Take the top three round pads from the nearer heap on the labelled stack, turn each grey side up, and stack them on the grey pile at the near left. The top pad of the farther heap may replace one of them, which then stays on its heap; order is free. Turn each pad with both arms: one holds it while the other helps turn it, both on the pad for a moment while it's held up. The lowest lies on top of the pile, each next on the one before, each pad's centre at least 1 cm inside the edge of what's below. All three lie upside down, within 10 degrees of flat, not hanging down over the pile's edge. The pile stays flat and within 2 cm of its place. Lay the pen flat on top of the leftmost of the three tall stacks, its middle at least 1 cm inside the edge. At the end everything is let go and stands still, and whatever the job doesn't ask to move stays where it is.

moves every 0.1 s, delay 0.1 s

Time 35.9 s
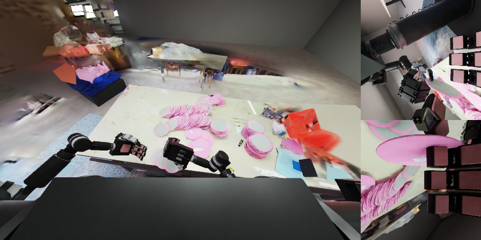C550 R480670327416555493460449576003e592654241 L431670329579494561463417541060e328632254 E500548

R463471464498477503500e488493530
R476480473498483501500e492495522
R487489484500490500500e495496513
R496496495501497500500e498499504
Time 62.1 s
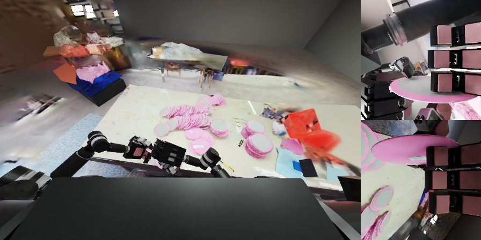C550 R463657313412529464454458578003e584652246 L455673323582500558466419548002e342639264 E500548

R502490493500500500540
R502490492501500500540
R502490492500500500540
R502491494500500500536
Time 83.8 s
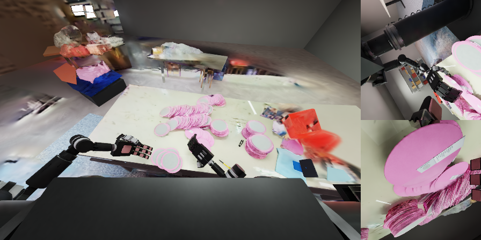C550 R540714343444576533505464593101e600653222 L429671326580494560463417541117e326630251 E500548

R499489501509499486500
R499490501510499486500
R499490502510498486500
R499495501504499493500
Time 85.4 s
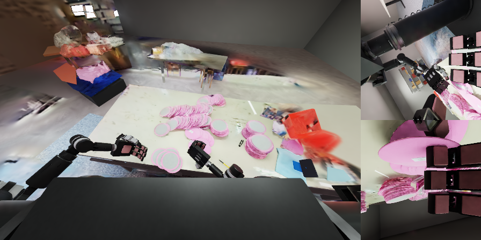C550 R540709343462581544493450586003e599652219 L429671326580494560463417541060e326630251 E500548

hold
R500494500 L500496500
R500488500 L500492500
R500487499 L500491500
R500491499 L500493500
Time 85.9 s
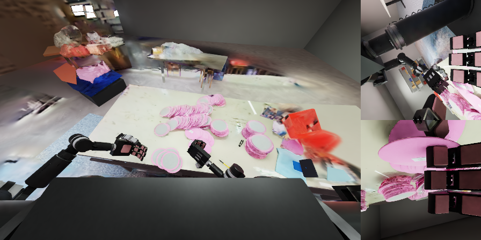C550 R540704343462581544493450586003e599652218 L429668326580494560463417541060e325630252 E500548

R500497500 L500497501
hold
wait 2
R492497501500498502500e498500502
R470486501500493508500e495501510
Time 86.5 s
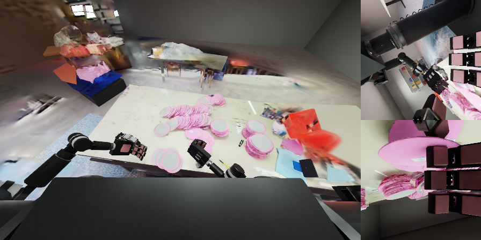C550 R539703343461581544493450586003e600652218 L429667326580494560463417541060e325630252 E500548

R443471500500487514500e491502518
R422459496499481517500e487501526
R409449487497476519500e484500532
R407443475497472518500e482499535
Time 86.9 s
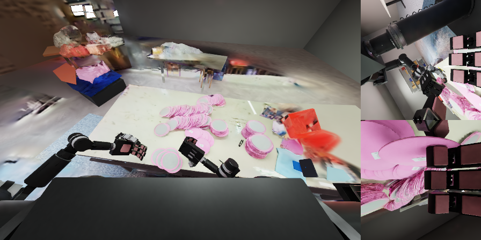C550 R511689341434570529484450585003e595653227 L429667326580494560463417541060e325630252 E500548

R412442463497469515500e482497536
R423446454496468512500e482495535
R439454450497470508500e483493532
R455465453498474505500e486493527
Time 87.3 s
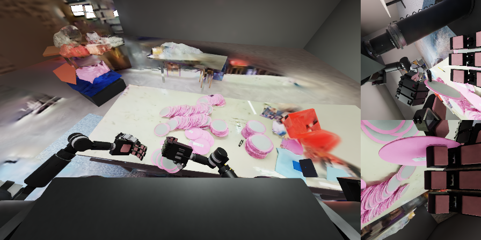C550 R474666323417553487456449574003e588651241 L429667326580494560463417541060e325630252 E500548

R471476463498480502500e490494521
R485487479499489500500e494496512
R495495493501496500500e498499504
hold
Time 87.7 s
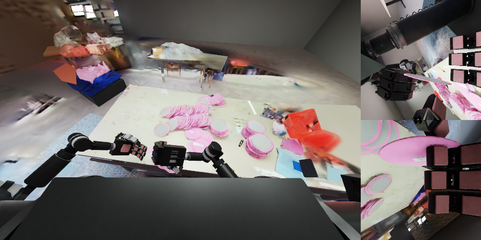C550 R463657309421550465440450562003e584649249 L429667326580494560463417541060e325630252 E500548

hold
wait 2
L515504497e507506503
L548510490501501500500e525518513
L571509485e539524519
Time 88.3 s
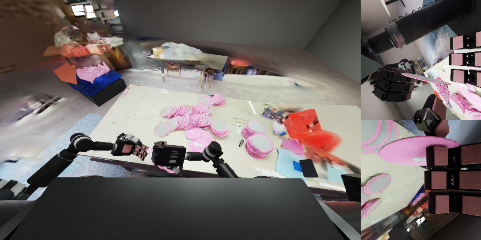C550 R463657309421551464439449561003e584649249 L438670325580494560463416541060e329632254 E500548

L558503488502501500500e533519515
L526499494e515508506
L504499499
hold
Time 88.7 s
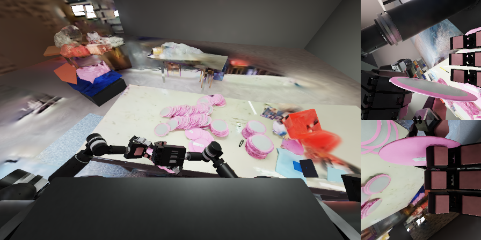C550 R463657309421551465440449562003e584649249 L453670322580493559464416540060e339638258 E500548

hold
hold
L500500500504498496460
L500500500508496492460
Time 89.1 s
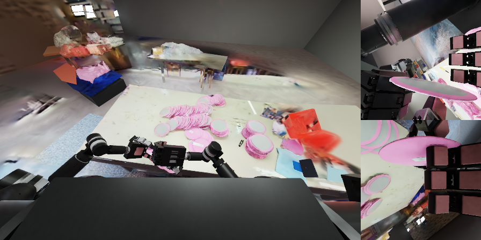C550 R463657309421551465440449562003e584649249 L453670322579489560461416536017e338638255 E500548

L499502498509496492490
L500502498509495492486
L500502498504497495506
L499502498
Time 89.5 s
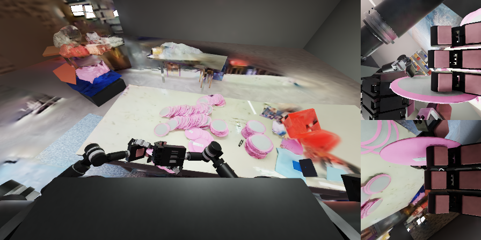C550 R463657309421551464439449561003e584649249 L453670321573473562450417524002e336639246 E500548

hold
hold
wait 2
R500500501496502502500 L500501499496502502500
R500500501492503504500 L500501499493503504500
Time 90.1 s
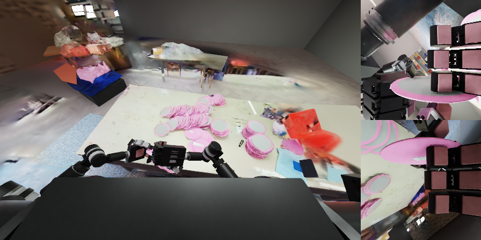C550 R463656309421550464440450562003e584649249 L453670321574475562450417526002e336639246 E500548

R500500500492503505500e501502495 L500500500493503505500
R500500501493503504500e502502496 L500500499493503504500
R501501500492502503500 L500500499493502504500
R501500500492503504500 L500501499492503504500
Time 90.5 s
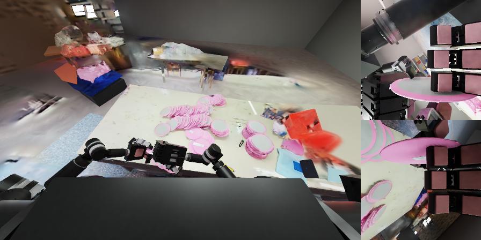C550 R463656309416539462447455572003e583649246 L452671320578489561458418539002e337638254 E500548

R500500501492503505500 L500500499492503504500
R500500501492503504500 L499500499493502504500
R500500501496502502500 L500499500497502502500
hold
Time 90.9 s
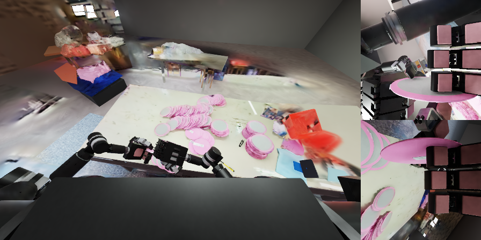C550 R463656310413531462452459578003e582649243 L452671320581499559464420548002e339637260 E500548

hold
hold
R501495496500500500540
R502490493500500500540
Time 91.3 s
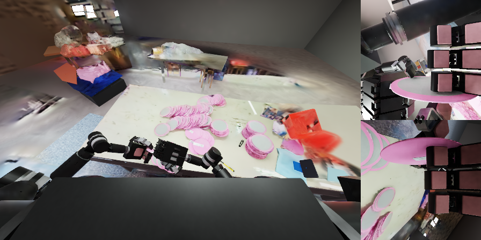C550 R463655309412530462453459578031e582649241 L452671320581499558464420548002e339637261 E500548

R503490493500500500540
R503490493500500500540
R502492494500500500536
R501492494500500500520
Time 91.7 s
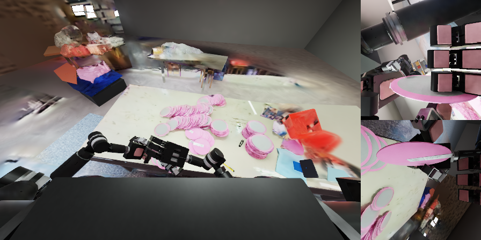C550 R464651307412530462453459578088e584650238 L452671320581499558464420548002e339637261 E500548

R502490493e510503497
R503490492e511504498
R502490492
R501492494
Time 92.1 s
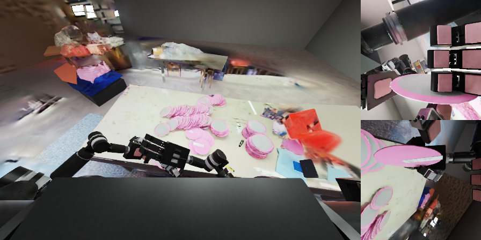C550 R465646303412530462453459578101e587651236 L452671320581499558464420548002e339637261 E500548

R501497498
hold
hold
hold
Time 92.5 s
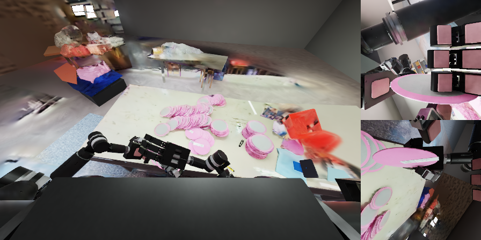C550 R465645303412530462453459578101e587652235 L452671320581499558464420548002e340638261 E500548

L506498501497498497500e505504498
L522491505489491488500e518513493
L540483511479483477500e536524483
L548480518469477468500e553531472
L544486525458470462500e566532460
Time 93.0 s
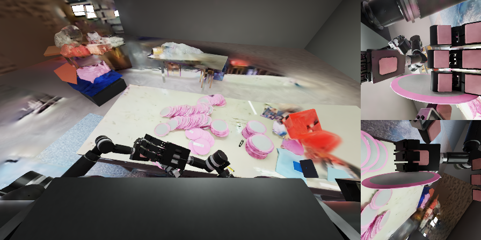C550 R465645303412530462453459578101e587652235 L465665325567496574436446555002e351644255 E500548

L533504528448465459500e577527448
L520530523442463458500e583517438
L510559508437462458500e584504434
L506582484435464461500e579492436
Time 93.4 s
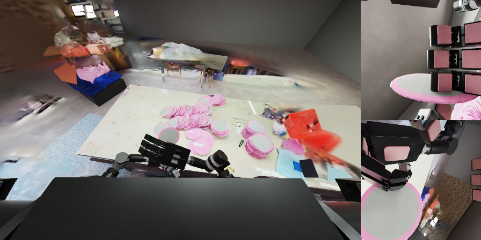C550 R465645303412530462453459578101e587652235 L476672336527539588407534513002e383653233 E500548

L510592458438468466500e571482443
L515584442447473471500e559477453
L517564442459480479500e544478467
L513537460476489488500e525486482
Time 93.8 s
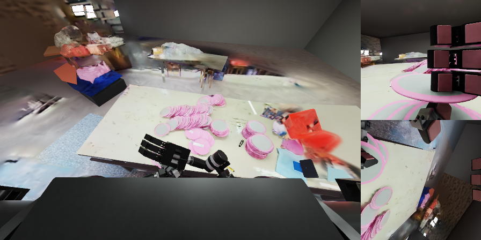C550 R465645303412530462453459578101e587652235 L481711315529589534447545428002e412646210 E500548

L506512485492496495500e509495494
L501502498
hold
hold
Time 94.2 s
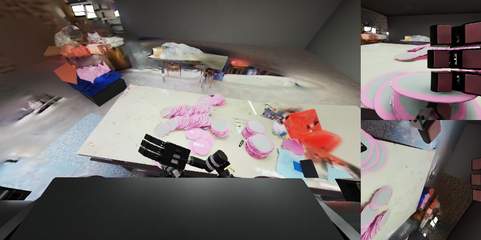C550 R465645303412530462453459578101e587652235 L483714312532590529451542424002e417644206 E500548

hold
L500500500500500500540
L500500500500500500540
L500501500500500500540
L500500500500500500540
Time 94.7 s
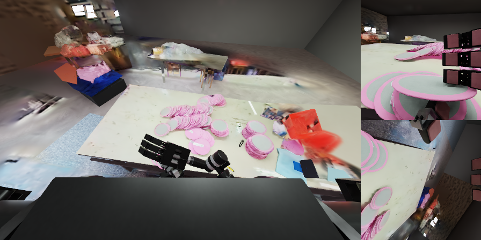C550 R465645303412530462453459578101e587652235 L483715312532590529451542424064e417644206 E500548

L500500500500500500540
L500500500500500500537
L500500500500500500519
hold
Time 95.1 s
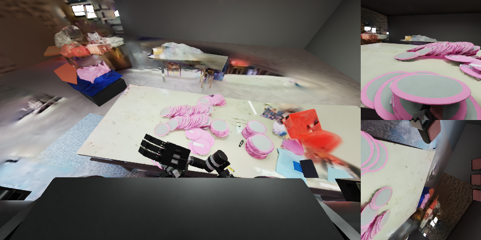C550 R465645303412530462453459578101e587652235 L483714312532590529451542424115e417644206 E500548

hold
hold
hold
L500502500493501497500
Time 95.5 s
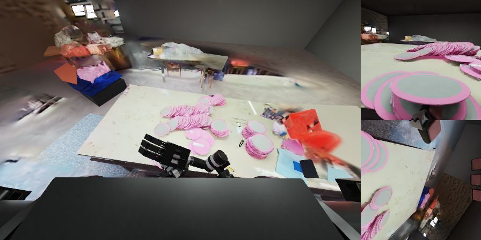C550 R465645303412530462453459578101e587652235 L483714312532590529451542424117e416644207 E500548

L500504500486502495500
L499504501486502495500
L499505501486502494500
L499506502486501494500
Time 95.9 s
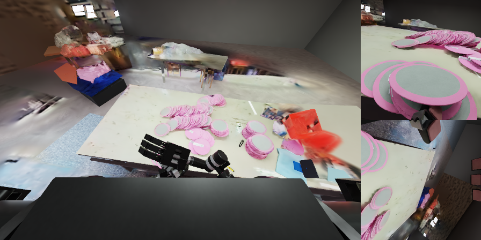C550 R465645303412530462453459578101e587652235 L483717311541591506452527417117e413646210 E500548

L499506502486501494500
L500505499485502494500e487508515
L500504496486502494500e487507513
L499503494486502494500
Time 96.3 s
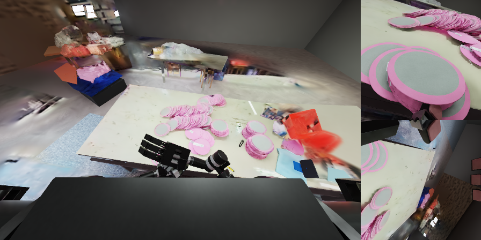C550 R465645303412530462453459578101e587652235 L483719310550585483452511413117e409649216 E500548

L499504494485502494500
L500504495486501494500
L500504495485501494500
L500504494485502494500
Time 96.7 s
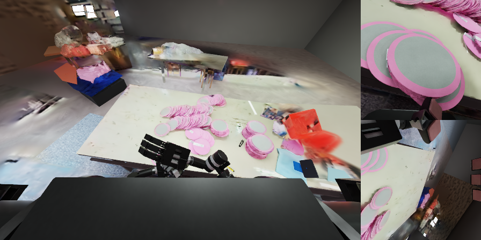C550 R465645303412530462453459578101e587652235 L484721306557573462450494413117e407650222 E500548

L500504494486502494500
L500499493492501496500
L499493492
L500492489
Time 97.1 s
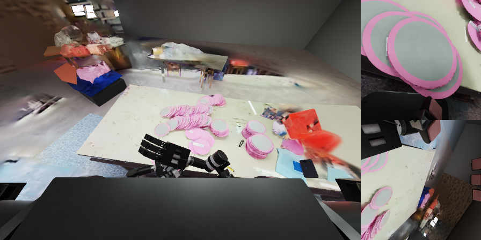C550 R465645303412530462453459578101e587652235 L484721303561564452448486416117e405651226 E500548

L500492489
L500492489
L500492489
L500492489
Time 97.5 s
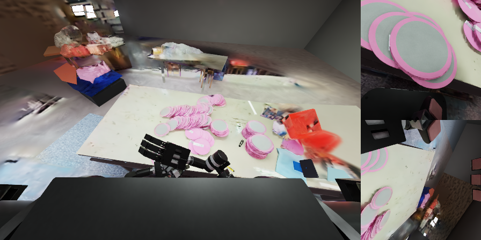C550 R465645303412530462453459578101e587652235 L484717299561564452448486416117e405650220 E500548

L500494492
L500498496
hold
hold
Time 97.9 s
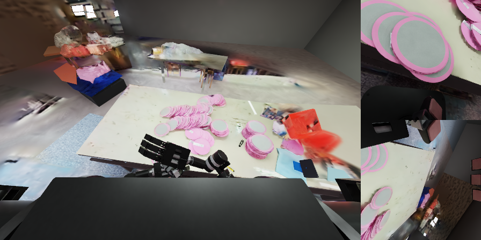C550 R465645303412530462453459578101e588652235 L484715296561564452448486416117e405650216 E500548

hold
R503501504499502500500e501500498
R513505515497507502500e503501492
R527512529495513504500e504501484
R543522540492519505500e506501477
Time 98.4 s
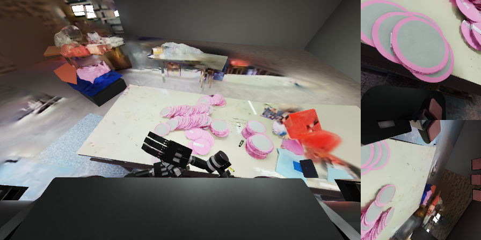C550 R470646308409527469460460583101e588652232 L484715296561564452448486416117e405650216 E500548

R561533548490525505500e508500471
R579547549488530503500e510499467
R596560543486533500500e512497464
R611571531486534497500e512495462
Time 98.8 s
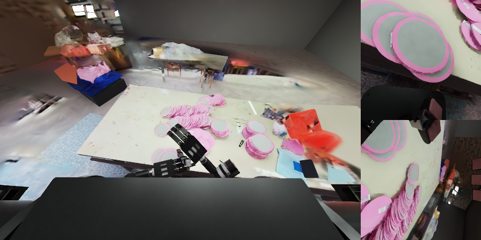C550 R506666332403520512507475597101e593651218 L484715296561564452448486416117e405650216 E500548

R624578517485535495500e512493463
R629579499484534493500e513492464
R626575482485531491500e512491467
R616566471486527490500e511491471
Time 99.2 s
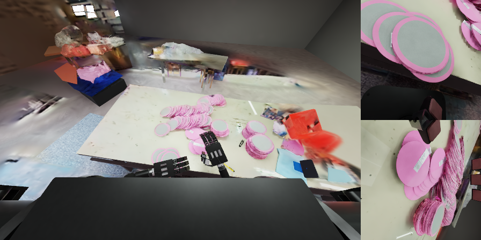C550 R555696334420535549550491586101e597648205 L484715296561564452448486416117e405650216 E500548

R597552466488522491500e510491476
R573536468491516492500e507493482
R542520479494509496500e504495489
R514507492498503499500e501498496
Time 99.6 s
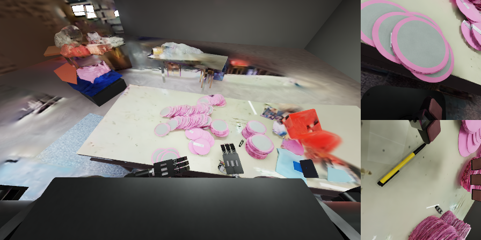C550 R593716321443553563572495569101e601645195 L484715296561564452448486416117e405650216 E500548

R502501499
hold
hold
hold
R502505499500500500460
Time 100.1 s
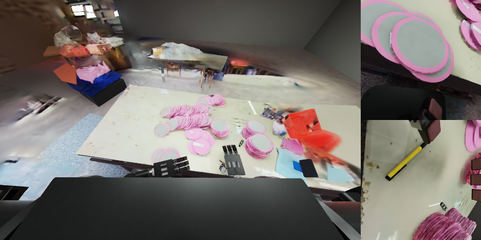C550 R595717320445554563573495568101e601645195 L484715296561564452448486416117e405650216 E500548

R503509498500500500460
R503509498500500500467
R503508499500500500463
R503507499
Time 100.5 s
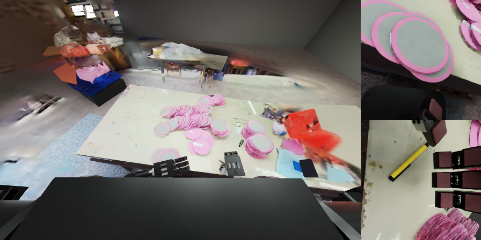C550 R596720319445554563573495568023e602645196 L484715296561564452448486416117e405650216 E500548

R503506499
R503506499
R502505499
R502505499
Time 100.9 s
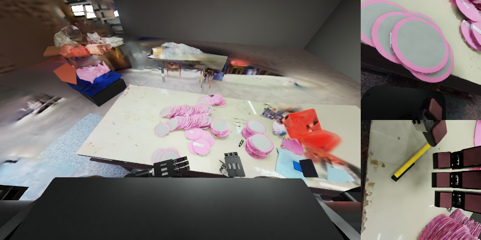C550 R598723319445554563573495568024e602646198 L484715296561564452448486416117e405650216 E500548

R502504499
R502504500
R501503500
R501503500
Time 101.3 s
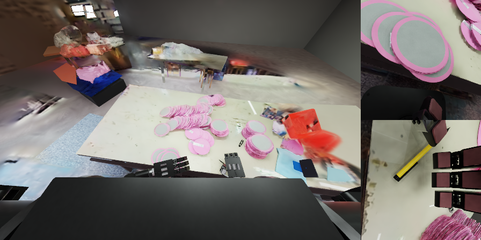C550 R598724319445554563573495568024e603647199 L484715296561564452448486416117e405650216 E500548

R500503500
R500503500
R500503500
R500502500
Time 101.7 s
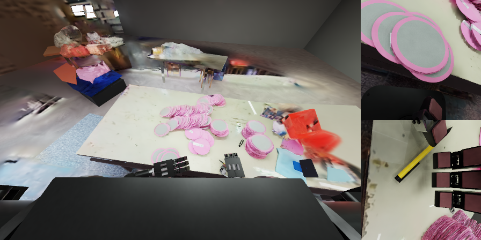C550 R598726319445554563573495568024e603647200 L484715296561564452448486416117e405650216 E500548

R500502500
R500502500
R500502500
R500503500
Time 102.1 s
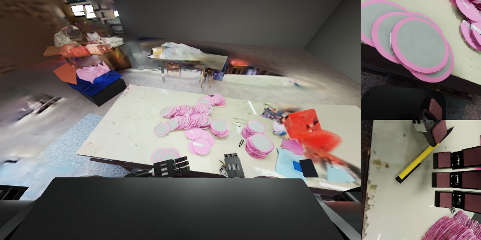C550 R598726318445554564573495568024e603647201 L484715296561564452448486416117e405650216 E500548

R500503500
R500502500
R500502500
R500503501
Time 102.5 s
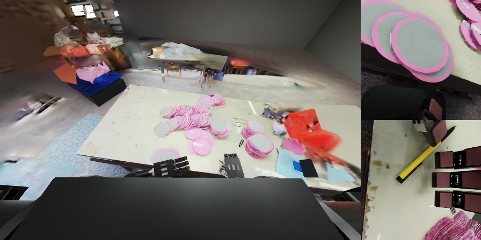C550 R598727318445554564573495568024e603648202 L484715296561564452448486416117e405650216 E500548

R500502501
hold
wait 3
R500500500500499500486
R500500500500499500486
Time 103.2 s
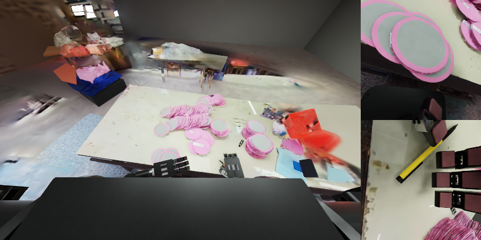C550 R598728319444554563573496568008e603648202 L484715296561564452448486416117e405650216 E500548

hold
hold
hold
hold
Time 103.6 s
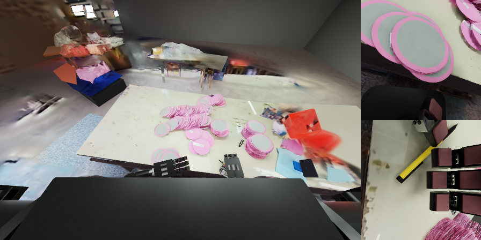C550 R598728319444554563573495568010e604648202 L484715296561564452448486416117e405650216 E500548

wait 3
R500494500
R500488500
R500490499
R500490499
R500487500
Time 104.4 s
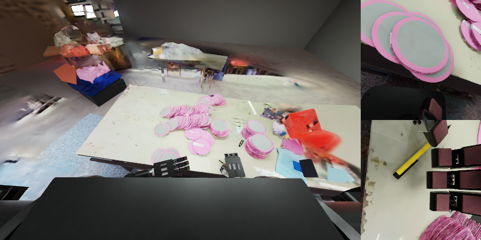C550 R599723319444554563573495568010e604646198 L484715296561564452448486416117e405650216 E500548

R500486500
R500487499
R500487500
R500493500
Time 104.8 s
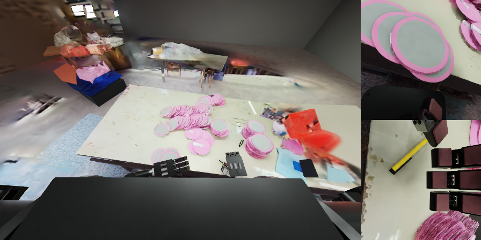C550 R599718319444554563573495568010e604645194 L484715296561564452448486416117e405650216 E500548

hold
hold
hold
R499505499500500500513
R499509499500500500513
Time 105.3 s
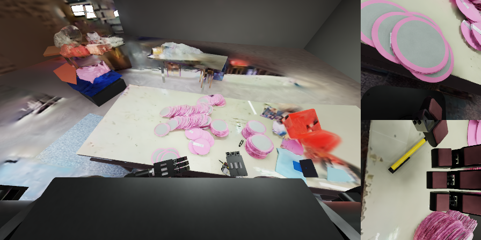C550 R599717319444554563573495569015e604644194 L484715296561564452448486416117e405650216 E500548

R499509500
R499508500
R500508500
R500507501
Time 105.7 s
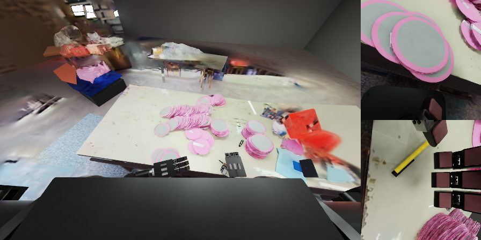C550 R598721318444554563573495569022e603645196 L484715296561564452448486416117e405650216 E500548

R499506501
R499505500
R500505500
R500505500
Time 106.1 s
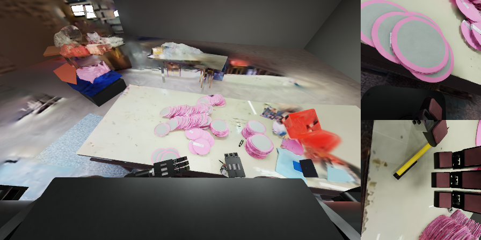C550 R598724318444554563573495569022e603646198 L484715296561564452448486416117e405650216 E500548

R500504500
R500504500
R499503500
R499502501
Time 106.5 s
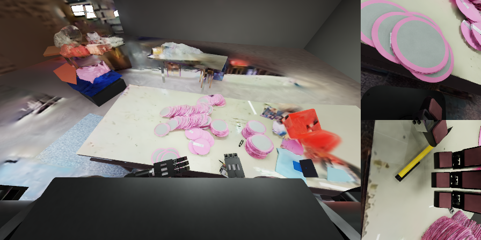C550 R598725318444554563573495569022e603647200 L484715296561564452448486416117e405650216 E500548

R500503501
R500503500
R500502500
R500502500
